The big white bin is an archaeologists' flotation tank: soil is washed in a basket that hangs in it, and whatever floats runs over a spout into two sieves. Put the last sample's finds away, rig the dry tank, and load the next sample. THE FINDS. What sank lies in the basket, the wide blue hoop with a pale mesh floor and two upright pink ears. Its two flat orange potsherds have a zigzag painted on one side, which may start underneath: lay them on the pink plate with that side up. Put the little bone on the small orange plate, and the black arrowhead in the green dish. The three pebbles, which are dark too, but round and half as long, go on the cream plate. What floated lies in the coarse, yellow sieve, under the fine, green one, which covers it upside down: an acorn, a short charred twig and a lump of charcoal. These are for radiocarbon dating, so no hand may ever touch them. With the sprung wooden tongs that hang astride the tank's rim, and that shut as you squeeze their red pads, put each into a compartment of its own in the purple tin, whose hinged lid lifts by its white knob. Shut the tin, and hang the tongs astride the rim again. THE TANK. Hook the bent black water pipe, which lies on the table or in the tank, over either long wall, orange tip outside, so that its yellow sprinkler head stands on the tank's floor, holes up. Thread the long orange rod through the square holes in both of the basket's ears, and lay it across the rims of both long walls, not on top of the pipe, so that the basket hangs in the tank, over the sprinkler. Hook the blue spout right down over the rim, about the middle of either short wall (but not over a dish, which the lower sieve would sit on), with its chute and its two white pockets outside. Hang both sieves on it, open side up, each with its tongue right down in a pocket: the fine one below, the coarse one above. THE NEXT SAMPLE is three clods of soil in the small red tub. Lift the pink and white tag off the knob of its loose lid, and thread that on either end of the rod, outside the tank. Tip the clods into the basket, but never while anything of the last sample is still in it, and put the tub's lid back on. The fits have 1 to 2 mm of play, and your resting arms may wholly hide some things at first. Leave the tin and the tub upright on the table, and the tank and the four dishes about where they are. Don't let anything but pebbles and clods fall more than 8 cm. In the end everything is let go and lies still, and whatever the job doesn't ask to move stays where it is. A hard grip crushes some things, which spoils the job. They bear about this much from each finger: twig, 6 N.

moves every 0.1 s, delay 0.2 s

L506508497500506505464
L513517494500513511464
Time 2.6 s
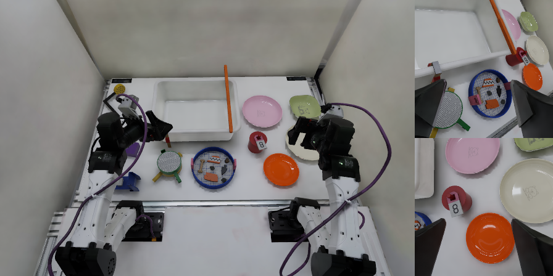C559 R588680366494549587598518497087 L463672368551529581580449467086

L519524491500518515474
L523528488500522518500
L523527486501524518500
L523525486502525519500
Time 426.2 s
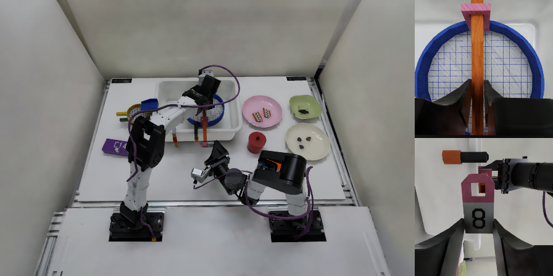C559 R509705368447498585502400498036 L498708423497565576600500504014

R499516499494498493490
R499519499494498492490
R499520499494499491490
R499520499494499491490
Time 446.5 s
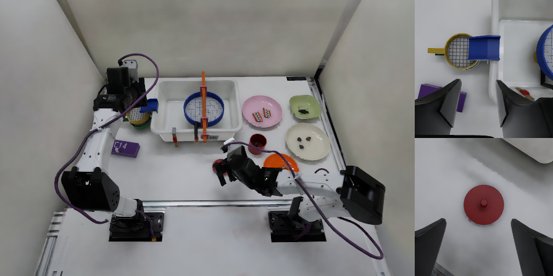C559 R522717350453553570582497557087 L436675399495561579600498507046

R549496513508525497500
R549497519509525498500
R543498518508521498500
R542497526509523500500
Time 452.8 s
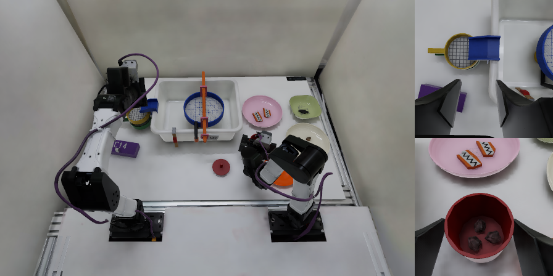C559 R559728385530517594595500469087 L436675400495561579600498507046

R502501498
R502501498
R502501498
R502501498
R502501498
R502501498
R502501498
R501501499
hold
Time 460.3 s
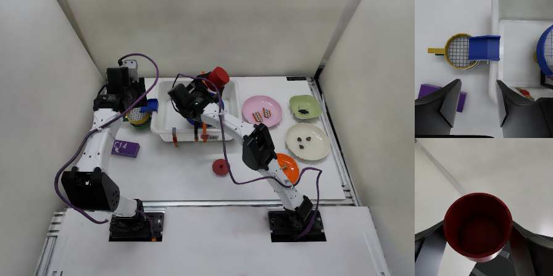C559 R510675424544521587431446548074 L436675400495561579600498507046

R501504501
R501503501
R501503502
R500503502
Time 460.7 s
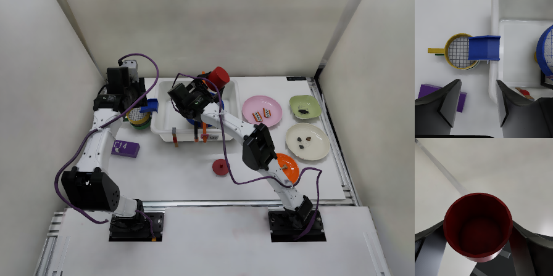C559 R511675424544522587431446548074 L436675400495561579600498507046

R500503502
R500502501
hold
hold
hold
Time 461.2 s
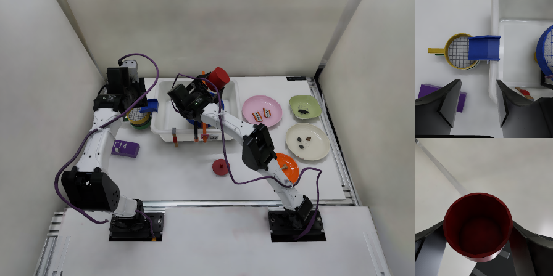C559 R510676424544522587431446548074 L436675400495561579600498507046

R502497500499499507490
R504494500499499515490
R506495499501500521490
R507499497502501523490
R509507495503502524490
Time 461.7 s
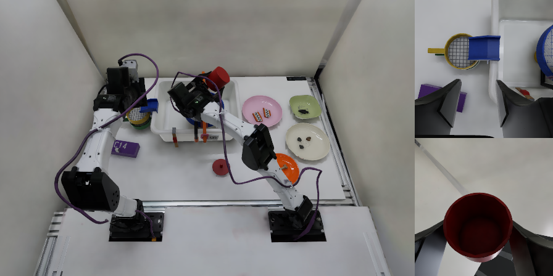C559 R511674424542524587435441548074 L436675400495561579600498507046

R511507492505503525490
R513503490508504526490
R515495487510505527490
R516484486513506531490
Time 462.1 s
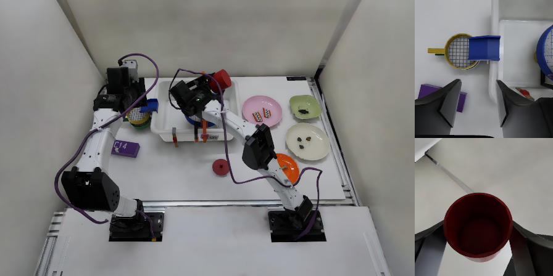C559 R512678423540530586448430549074 L436675400495561579600498507046

R517478486515506533490
R518480486514506532490
R519484486514506531490
R519487486514506531490
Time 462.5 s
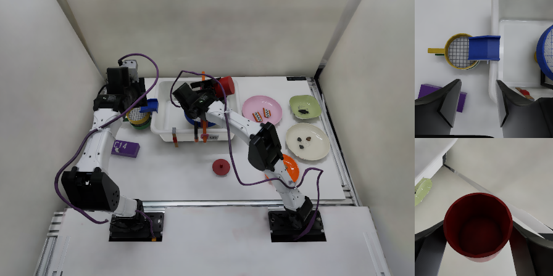C559 R517679419539533586467418546074 L436675400495561579600498507046

R520490485514506532490
R522490483514506533490
R523488483515507533490
R524489482515507533490
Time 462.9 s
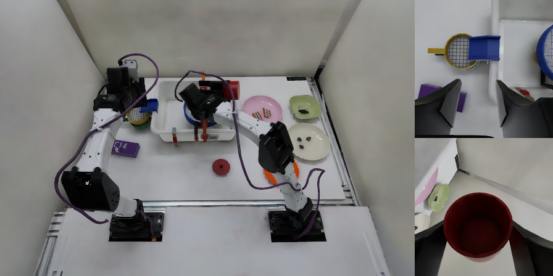C559 R523679415537534587490409540074 L436675400495561579600498507046

R524490482515507533490
R527495479515506533490
R529498478515506533490
R530500477515506533490
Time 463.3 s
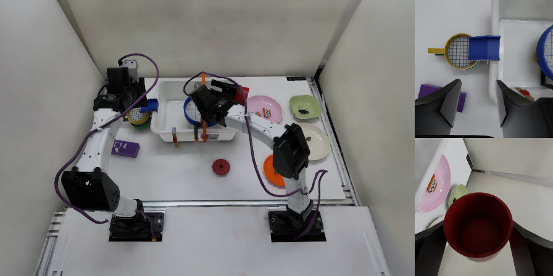C559 R531678409536534587516406530074 L436675400495561579600498507046

R529500478515506533490
R528505478516505532490
R529510478516505532490
R519508485513503525490
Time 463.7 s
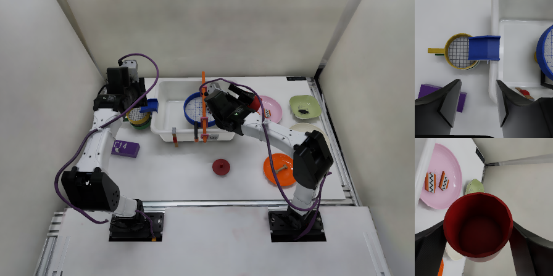C559 R542680401534534588541411518074 L436675400495561579600498507046

R517510487513503525490
R516513486514503526490
R514514487511502521490
R516515486512502522490
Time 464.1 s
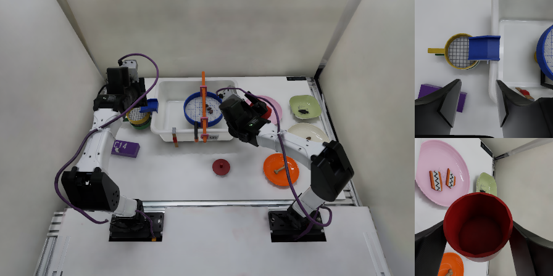C559 R551684395533532589559420507074 L436675400495561579600498507046

R514516488514502524490
R517527485516503527490
R517531485517504528490
R508519493515502524490
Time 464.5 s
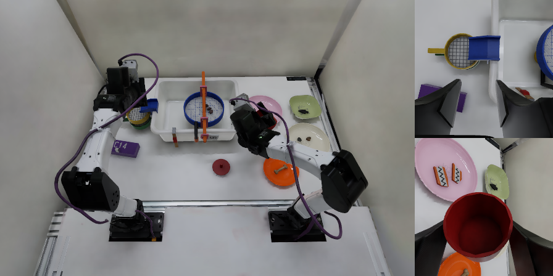C559 R558691390532530590571430498074 L436675400495561579600498507046

R502518496516502524490
R500518498517502526490
R499527497518503529490
R498531498518504530490
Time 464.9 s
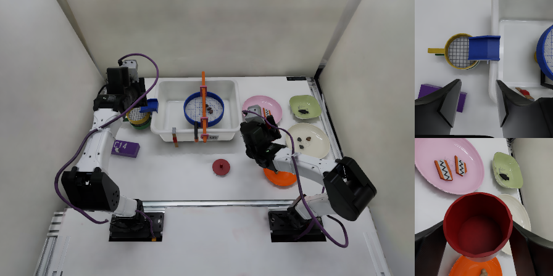C559 R563701386531527591582444488074 L436675400495561579600498507046

R492531503519504532490
R488533505519504532490
R487528506518504529490
R485520507518504527490
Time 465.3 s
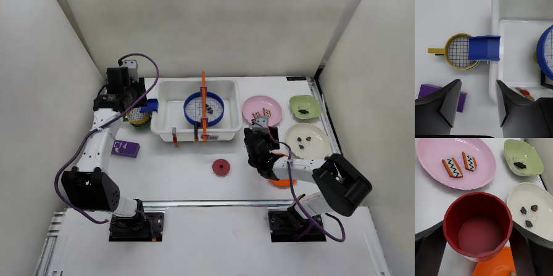C559 R564713384531524592591465479074 L436675400495561579600498507046

R488505507515503522490
R489502505514502519490
R490502503511502515490
R492507501509501512490
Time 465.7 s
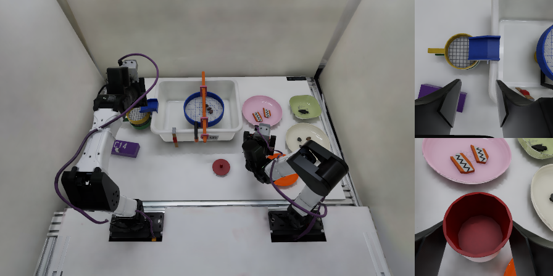C559 R562722386531521593595485472074 L436675400495561579600498507046

R494509498506500508490
R495505497505499507490
R496504496505499505490
R498506495504499504490
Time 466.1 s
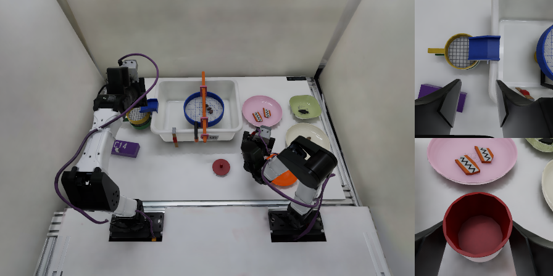C559 R560725388531519593595495469074 L436675400495561579600498507046

R498508495503499503490
R499506495502499502490
R499503495503499503490
R498501495502499503490
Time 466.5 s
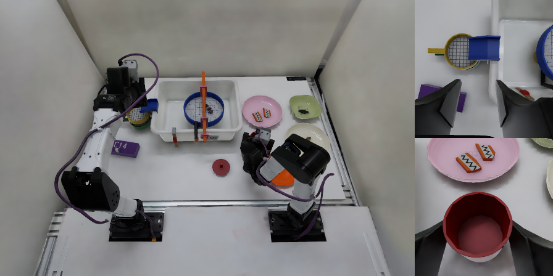C559 R560727388531518593595497469074 L436675400495561579600498507046

R499500495502498502490
R499500494
R499500494
R499500494
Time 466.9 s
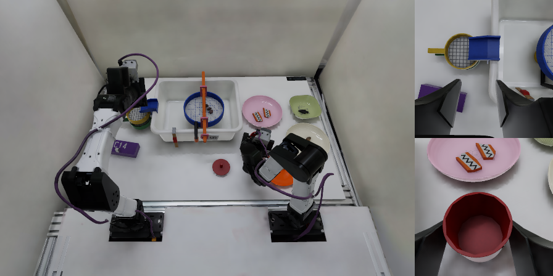C559 R559728388531517593595499468074 L436675400495561579600498507046

R499500495
R498499498
hold
hold
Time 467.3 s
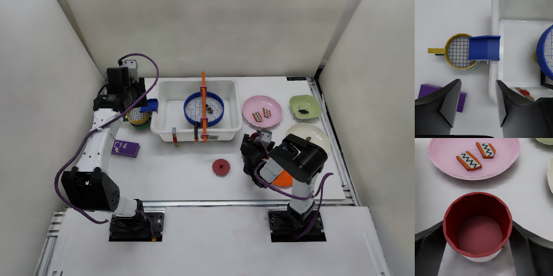C559 R560728387530517594595500469074 L436675400495561579600498507046

hold
hold
hold
R500501500499500500514
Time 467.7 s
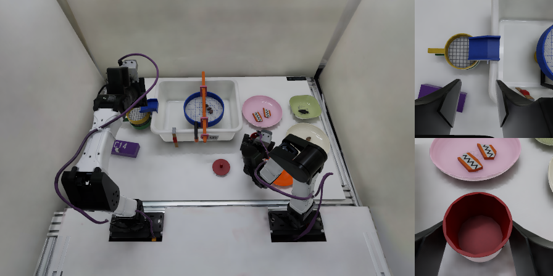C559 R559728387530516594595501470074 L436675400495561579600498507046

R500501500500500500514
R500501500499500500513
hold
hold
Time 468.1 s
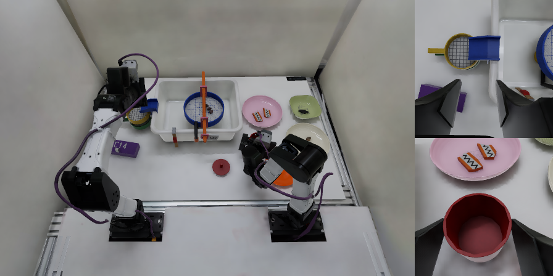C559 R559728387530516594595501470086 L436675400495561579600498507046

hold
hold
R499497497
R498493495
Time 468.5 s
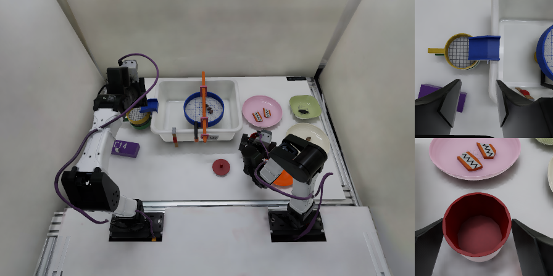C559 R559728387530517594595500470087 L436675400495561579600498507046

R497488493
R498487492
R501489490
R504492489
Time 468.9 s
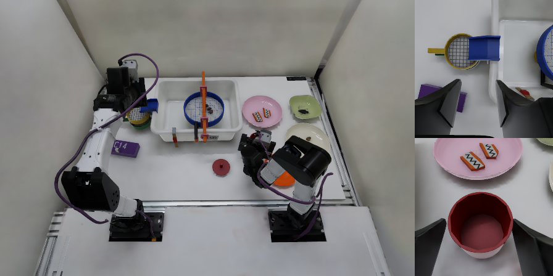C559 R558726386528517594596500471087 L436675400495561579600498507046

R505493489500503499500
R505493489500503499500
R504492488500503499500
R503491487500503498500
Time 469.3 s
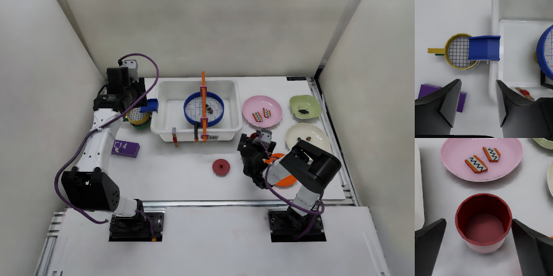C559 R557722384527517595596502472087 L436675400495561579600498507046

R499492480498499498500
R496495474496496497500
R491499466493490496500
R488503461490486495500
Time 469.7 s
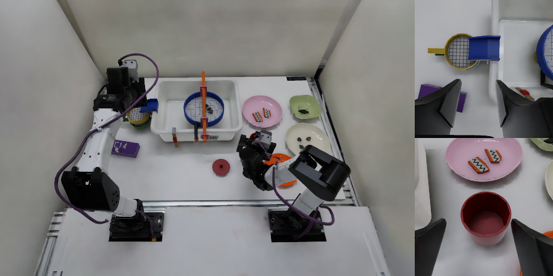C559 R555719380525517595597502475087 L436675400495561579600498507046

R493508469491489494500
R492511470489486493500
R490515470487484492500
R485514468486480492500
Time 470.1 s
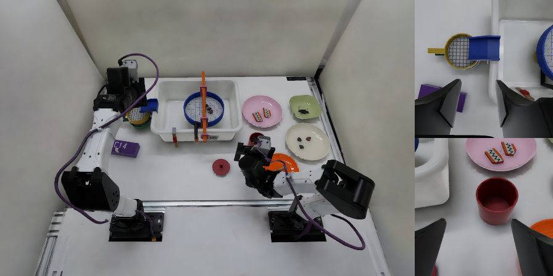C559 R549715370511521597599501488087 L436675400495561579600498507046

R482511469486479494500
R481512473485478493500
R478512475484477493500
R473509479484476493500
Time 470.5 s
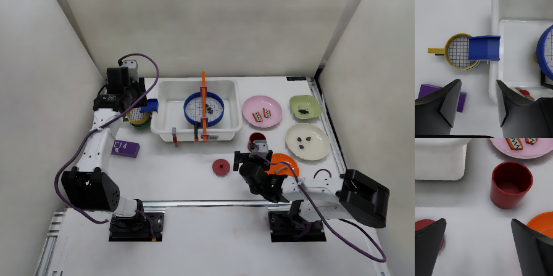C559 R544716361494530595600497507087 L436675400495561579600498507046

R467503481484474495500
R463500486486473496500
R462499488486473496500
R464501494488476497500
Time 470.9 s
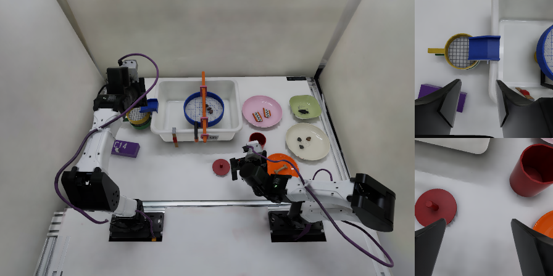C559 R538719355476545586595494529087 L436675400495561579600498507046

R466502499490479497500
R473502501493484498500
R477501503495486499500
R478498506497489501500
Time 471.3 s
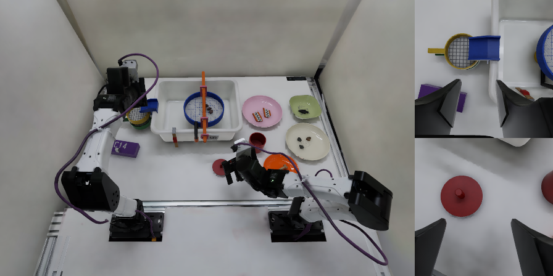C559 R529721352461556573587496550087 L436675400495561579600498507046

R479496509498491502500
R481494509500493502500
R482491510501494504500
R481490512502495504500
